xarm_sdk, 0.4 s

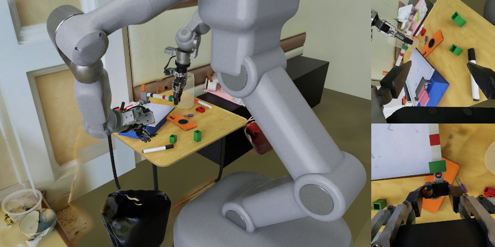R 402 -73 123, 14 7 -99, 40 -92 -1, 42. L 268 175 140, 21 -88 -43, -57 24 -78, 88. Camera -568 827 713, 62 -62 -48, -70 -71 0
right.set_servo_cartesian([401.5, -73.1, 123.1, -179.6, -9.1, 23.5])
right.set_gripper_position(403)
left.set_servo_cartesian([268.1, 175.0, 140.4, -118.6, -26.9, -152.8])
left.set_gripper_position(849)

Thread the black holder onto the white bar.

right.set_servo_cartesian([406.7, -70.5, 123.0, -179.7, -9.1, 23.7])
right.set_gripper_position(0)
left.set_servo_cartesian([268.1, 175.2, 140.3, -118.6, -27.0, -152.8])
left.set_gripper_position(850)
